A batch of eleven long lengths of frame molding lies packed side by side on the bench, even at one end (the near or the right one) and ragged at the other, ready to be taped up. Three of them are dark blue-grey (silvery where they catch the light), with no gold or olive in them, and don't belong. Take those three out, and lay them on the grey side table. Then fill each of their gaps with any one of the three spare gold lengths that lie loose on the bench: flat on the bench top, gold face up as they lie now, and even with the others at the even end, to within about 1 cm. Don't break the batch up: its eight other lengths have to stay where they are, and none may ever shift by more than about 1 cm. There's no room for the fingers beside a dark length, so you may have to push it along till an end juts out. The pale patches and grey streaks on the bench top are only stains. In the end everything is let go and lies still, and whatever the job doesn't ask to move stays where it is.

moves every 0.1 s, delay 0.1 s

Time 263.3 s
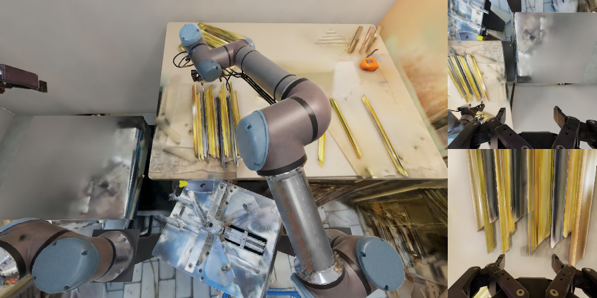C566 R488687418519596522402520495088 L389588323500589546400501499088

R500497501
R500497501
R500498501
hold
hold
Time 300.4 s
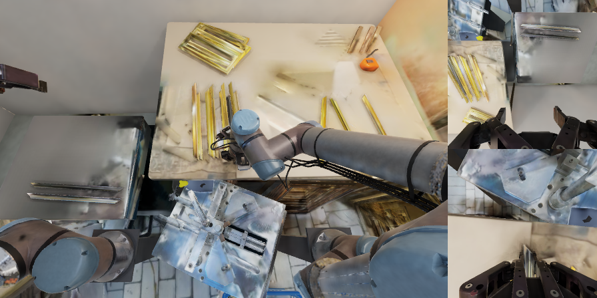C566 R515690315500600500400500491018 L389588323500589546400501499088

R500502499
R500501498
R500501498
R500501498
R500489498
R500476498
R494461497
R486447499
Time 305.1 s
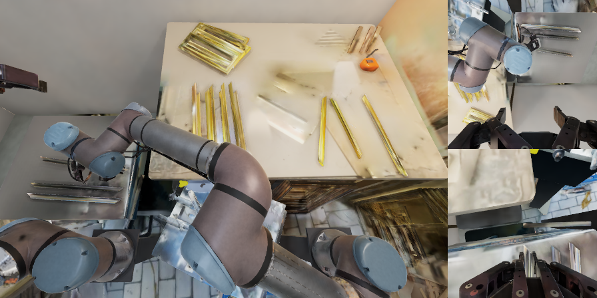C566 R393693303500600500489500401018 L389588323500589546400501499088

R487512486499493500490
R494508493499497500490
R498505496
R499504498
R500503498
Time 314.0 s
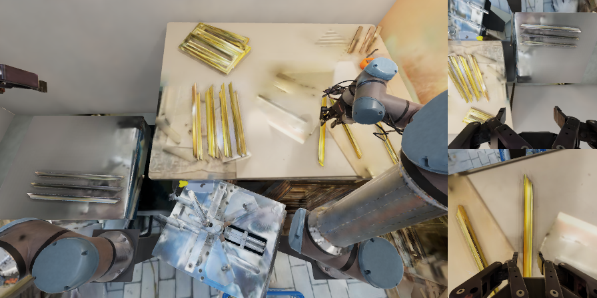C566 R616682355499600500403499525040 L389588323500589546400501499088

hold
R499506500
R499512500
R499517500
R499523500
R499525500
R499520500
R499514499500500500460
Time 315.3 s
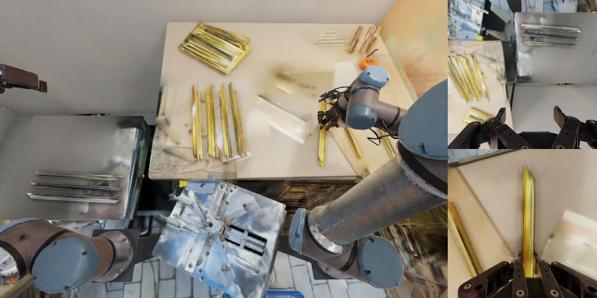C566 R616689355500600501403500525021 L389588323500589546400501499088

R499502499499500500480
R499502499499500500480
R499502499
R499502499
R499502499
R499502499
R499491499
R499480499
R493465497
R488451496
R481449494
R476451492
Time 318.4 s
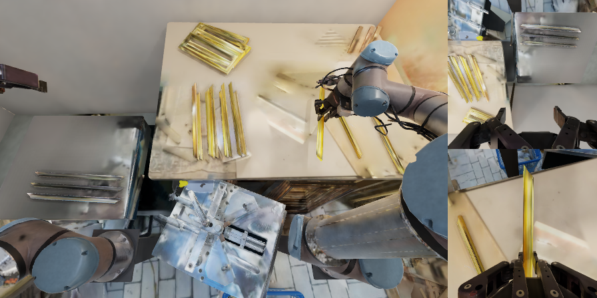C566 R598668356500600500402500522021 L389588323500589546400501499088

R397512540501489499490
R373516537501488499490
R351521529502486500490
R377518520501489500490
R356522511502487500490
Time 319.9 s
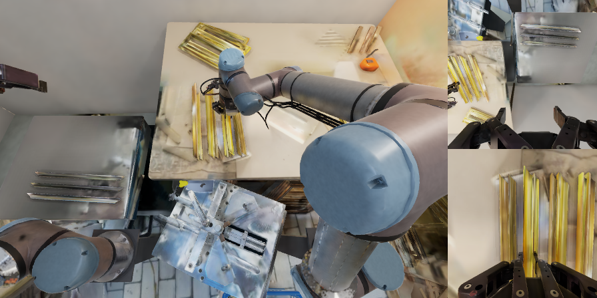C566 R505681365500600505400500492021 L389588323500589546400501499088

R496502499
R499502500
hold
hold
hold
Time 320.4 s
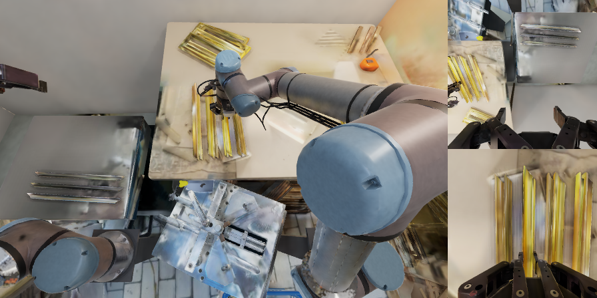C566 R504682365500600505400500492021 L389588323500589546400501499088

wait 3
R496500500
R491501499
R487501498
R484502498
R483502497
R484502498
R485502498
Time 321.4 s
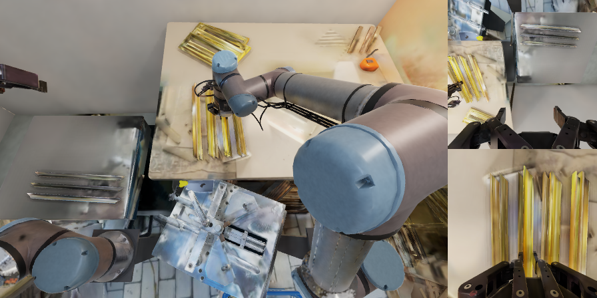C566 R501682365500600505400500492021 L389588323500589546400501499088

R486501498
R487501498
R489501498
R492502498
R494503499
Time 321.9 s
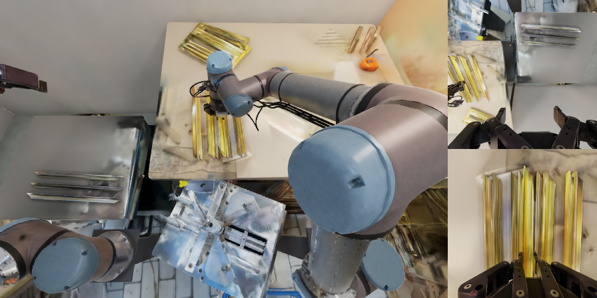C566 R497683364500600505400500492021 L389588323500589546400501499088

R496504499
R497505499
R498505499
R498505499
R498505499
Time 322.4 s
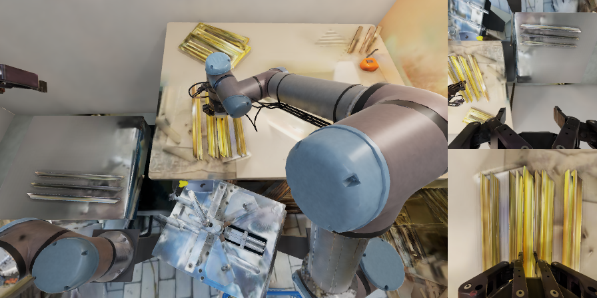C566 R497684364500600505400500492021 L389588323500589546400501499088

R498506499
R499506499
R499505499
R499505498499500500490
R499504498
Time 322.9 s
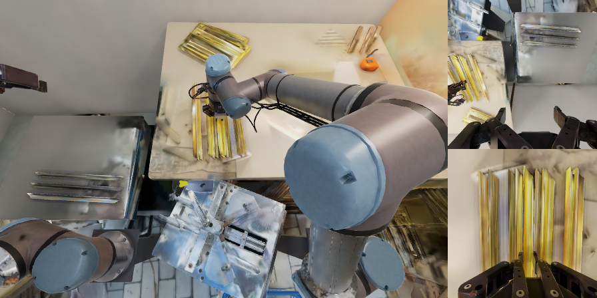C566 R497685365500600505400500492021 L389588323500589546400501499088

R499504498
R499504499498500500490
R499505499
R499505499
R499504500498500500490
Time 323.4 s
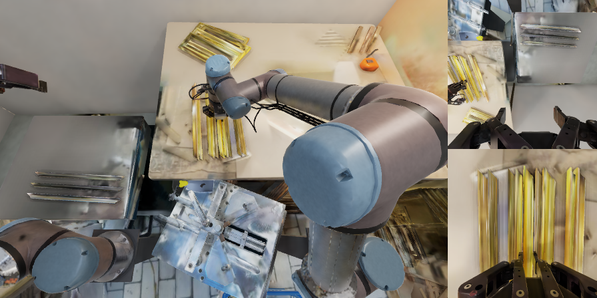C566 R497686364500600503400500492021 L389588323500589546400501499088

R498504500
R498503500
R499502500
hold
hold
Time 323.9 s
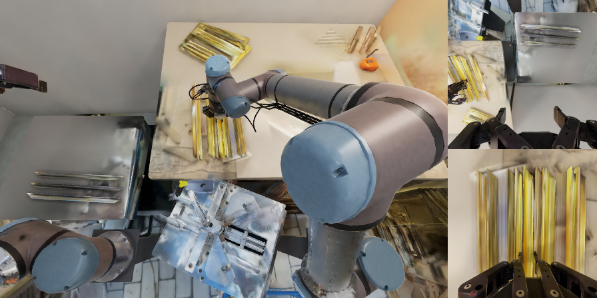C566 R497687364500600502400500492021 L389588323500589546400501499088

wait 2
R499500500500500500519
R499500500500500500519
R499500500500500500519
R500500499500500500519
R500500499500500500512
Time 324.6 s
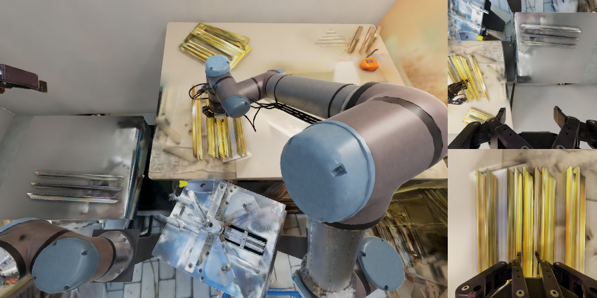C566 R496687364500600502400500492040 L389588323500589546400501499088

hold
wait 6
R500489501499499500500
R500479501498498500500
R503471501498498500500
R507466501
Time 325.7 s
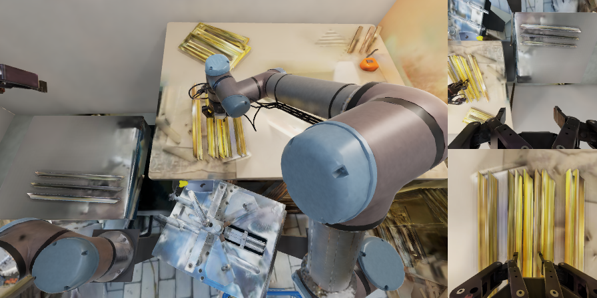C566 R496685364500600501400500491039 L389588323500589546400501499088

R515463501
R522461501
R520470501
R515479500
R510489500
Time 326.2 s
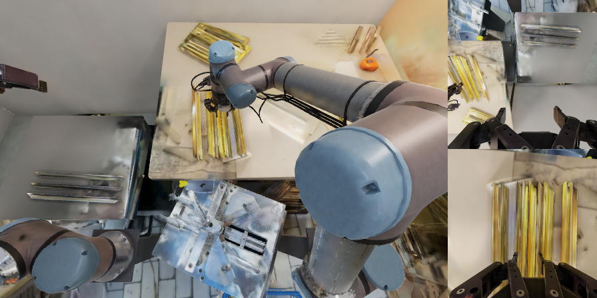C566 R501675364500600500400500491039 L389588323500589546400501499088

R506494500
R503497500
R502499500
hold
hold
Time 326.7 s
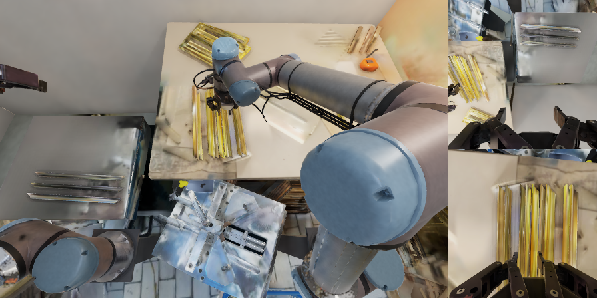C566 R502673364500600500400500491039 L389588323500589546400501499088

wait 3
R506500504
R525502512
R553503524
R588505536500499500500
R624507544
R606506536
R630507534500498500500
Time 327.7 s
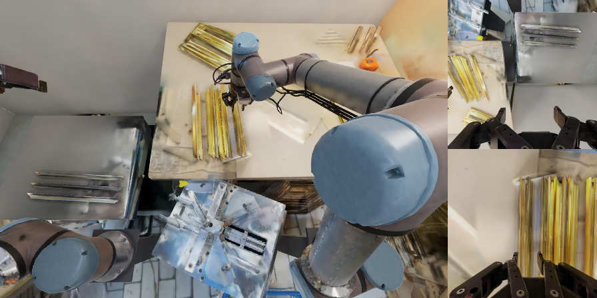C566 R525675373500600500400500490039 L389588323500589546400501499088

R598505523
R626507520
R652509513501497500500
R628507508
R649509499
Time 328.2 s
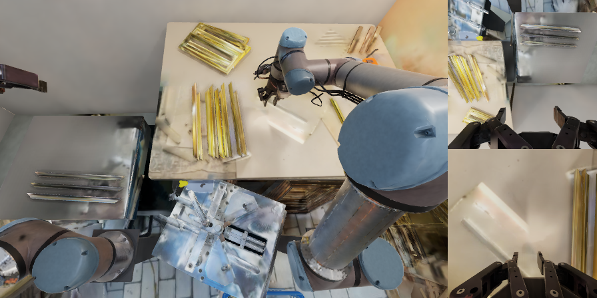C566 R563677379500600500401500488039 L389588323500589546400501499088

R610506495
R630508485500498500500
R643509473
R617507475
R624508465500498500500
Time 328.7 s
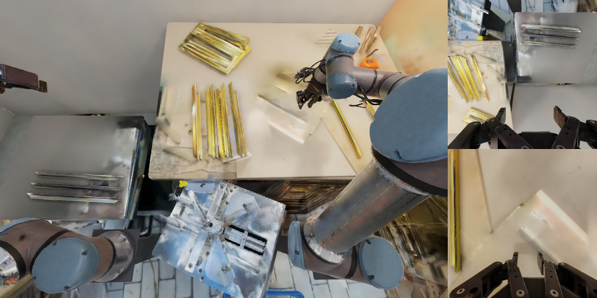C566 R602680375499600500401499486039 L389588323500589546400501499088

R619508457
R616508452
R602507452500498499500
R578506460
R551504472
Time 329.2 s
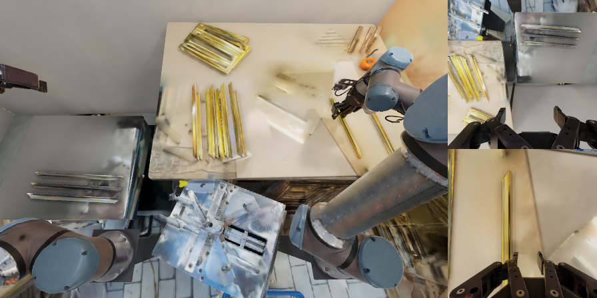C566 R636682362499600500401499484039 L389588323500589546400501499088

R529502483
R515501491
R507500496
R503500499
hold
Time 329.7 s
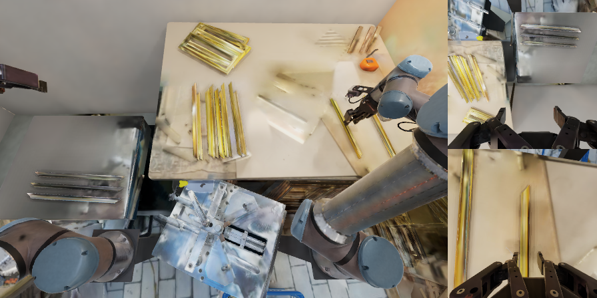C566 R643682358500600500401500484039 L389588323500589546400501499088

R498500501
R498500502
R498500502
R498500502
R498500501
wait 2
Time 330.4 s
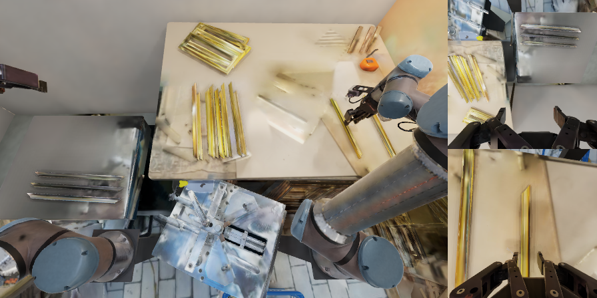C566 R643682358500600500401500484039 L389588323500589546400501499088

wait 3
R501506500
R502512500
R503517501
R504521501
R504523501
R504519500
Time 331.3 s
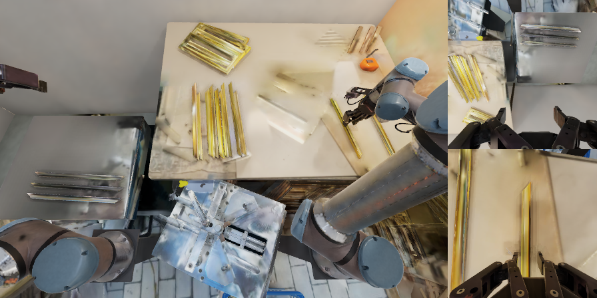C566 R643686358500600500401500484039 L389588323500589546400501499088

R503514500500500500461
R502508499500500500461
R501504499500500500461
R501502499
R500501499500500500475
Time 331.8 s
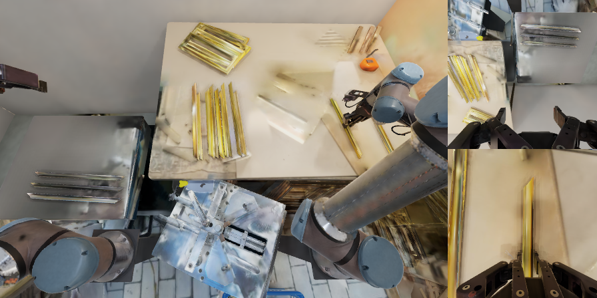C566 R644690358500600500401500484020 L389588323500589546400501499088

R500501499500500500480
R500501499500500500480
R500501499500500500480
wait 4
R500490499
R500479499
R494464497
R488449497
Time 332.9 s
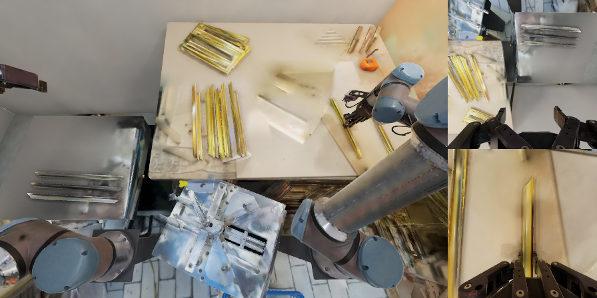C566 R644688358500600500401500483021 L389588323500589546400501499088

R481447494
R475449493
R472453491
R471455491
R477466493
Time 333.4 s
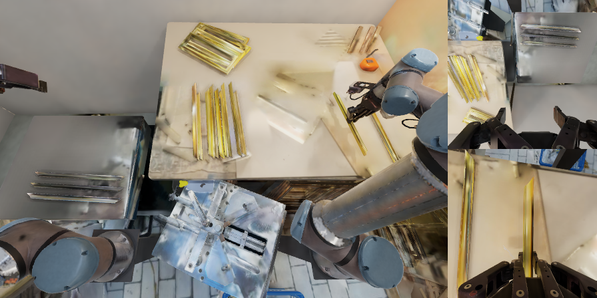C566 R638673356500600500401500484021 L389588323500589546400501499088

R484477494
R490486497
R495492498
R497496499
R498497500
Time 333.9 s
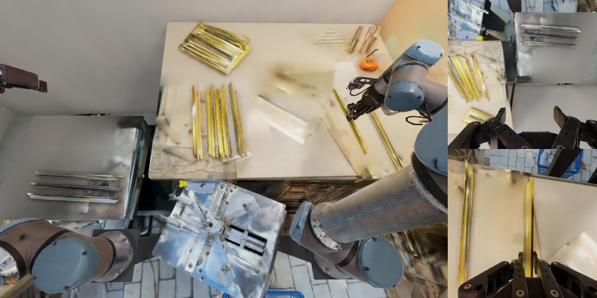C566 R634668355500600500401500484021 L389588323500589546400501499088

R499498500
hold
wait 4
R495501503
R481503510
R459505519
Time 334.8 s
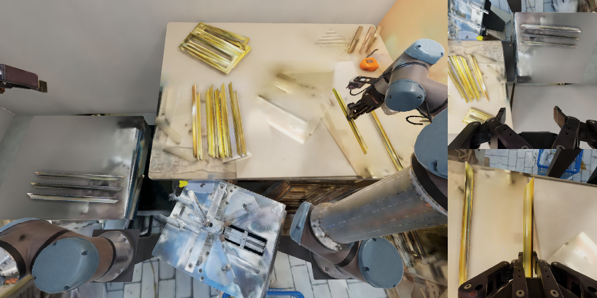C566 R633667355500600500401500484021 L389588323500589546400501499088

R432509530501501500490
R404512537501502500490
R376515540501503500490
R397513531
R379515527501503500490
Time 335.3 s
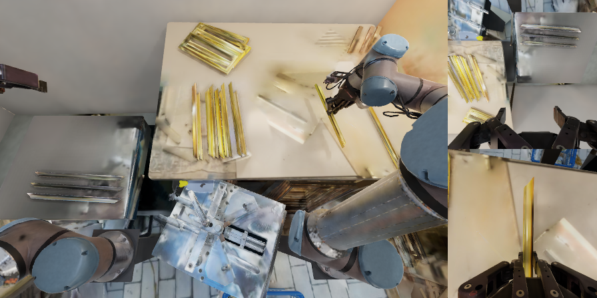C566 R608670365500600501401501485021 L389588323500589546400501499088

R363518519502503500490
R388515513
R370517506502503500490
R359518496502503500490
R386515494
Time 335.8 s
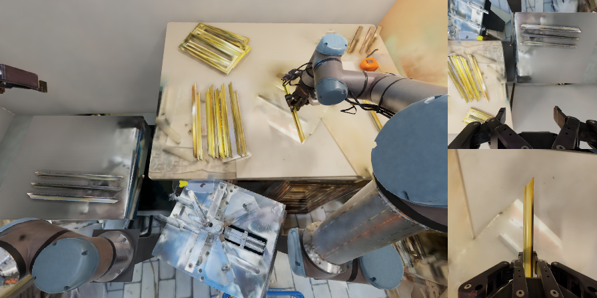C566 R571675370501600503401501488021 L389588323500589546400501499088

R377517485
R377517477501502501490
R377518471
R388516469501502501490
R412513473
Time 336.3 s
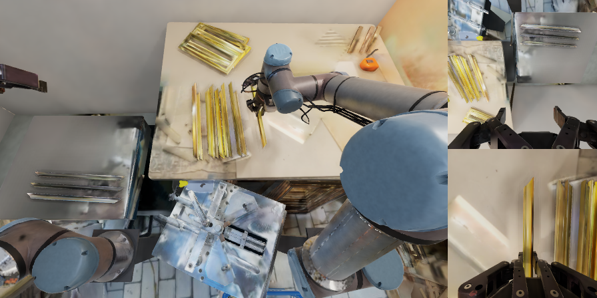C566 R534679365500600504400501490021 L389588323500589546400501499088

R442509481
R466506488
R482504494
R492502497
R496502499
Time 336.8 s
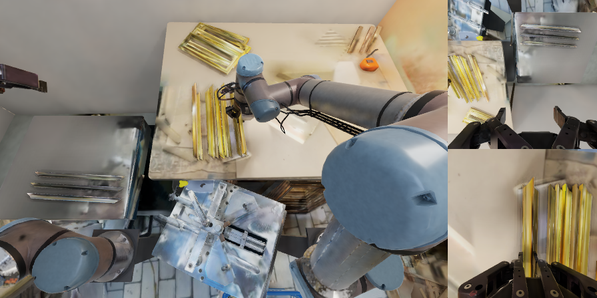C566 R519681360500600504400500491021 L389588323500589546400501499088

R498501500
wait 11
R495501499
R490501499
R486502498
R483502498
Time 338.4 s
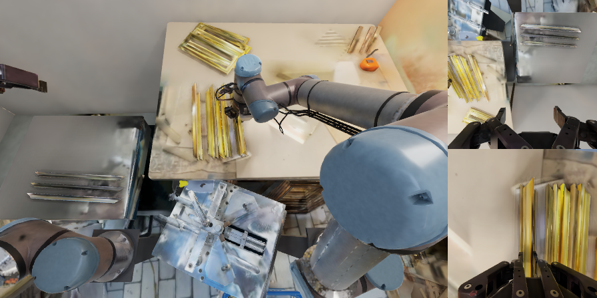C566 R518682360500600504400500491021 L389588323500589546400501499088

R483503498
R484503498
R485503498
R486503498
R488502499
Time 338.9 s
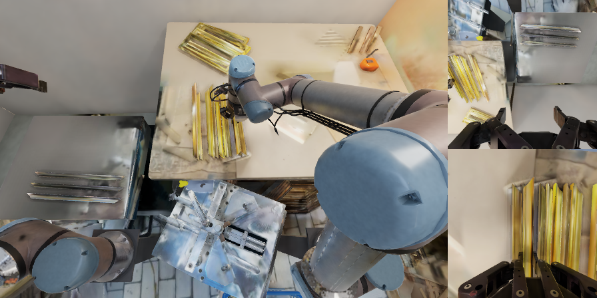C566 R514682360500600504400500491021 L389588323500589546400501499088

R489502499
R492503499
R494504499
R496505499
R497505499
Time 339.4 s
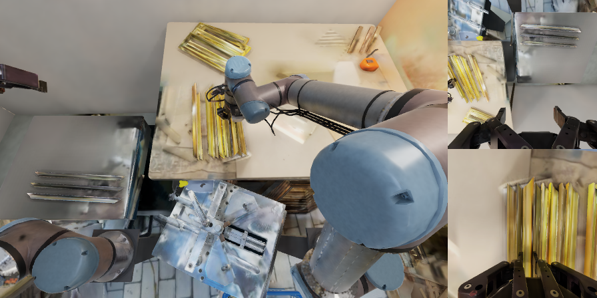C566 R511683359500600504400500491021 L389588323500589546400501499088

R498506500
R498506500
R499506500
R499506499
R499506499
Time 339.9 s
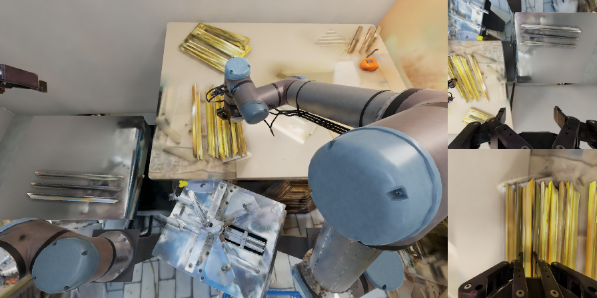C566 R511684360500600504400500491021 L389588323500589546400501499088

R499506499
R499506499
R499506499
R499506499499500500490
R499506499
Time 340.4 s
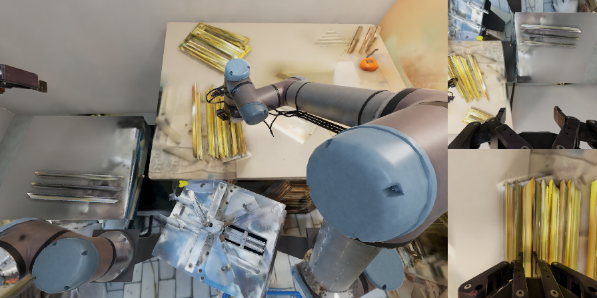C566 R511685360500600504400500491021 L389588323500589546400501499088

R499506499498500500490
R499505499
R499505499
R499505500498500500490
R499504500
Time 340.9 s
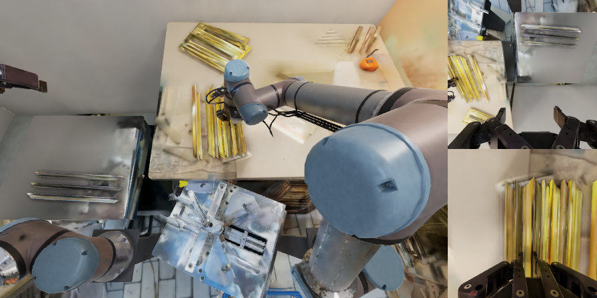C566 R511687359500600503400500491021 L389588323500589546400501499088

R499503500
R499502500
hold
hold
hold
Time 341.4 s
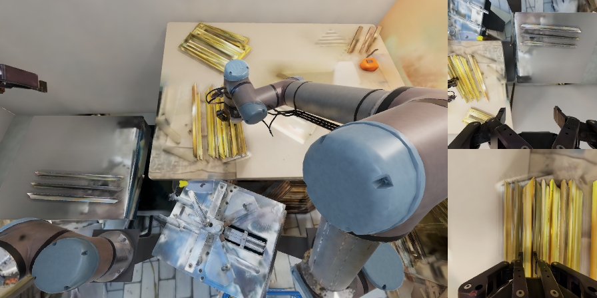C566 R511687359500600502400500491021 L389588323500589546400501499088

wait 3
R500500500500500500519
R500500500500500500519
R500500500500500500519
R500500500500500500519
R500500500500500500512
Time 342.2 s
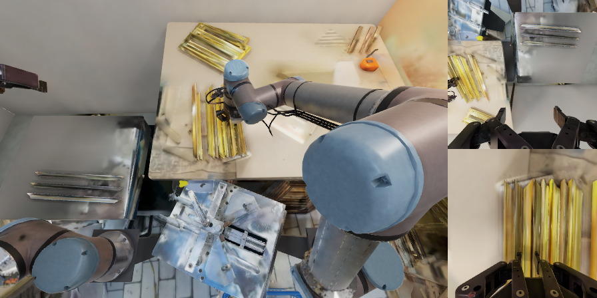C566 R511687359500600502400500491040 L389588323500589546400501499088

hold
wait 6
R500490500499500500500
R500480500498499500500
R504472500
R507465500
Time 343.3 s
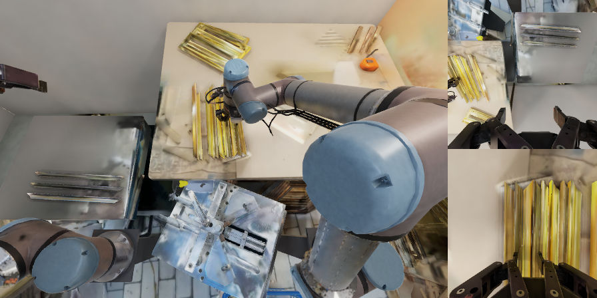C566 R511685359500600500400500491039 L389588323500589546400501499088

R515462500
R522460499
R519468500
R515477500
R509487499
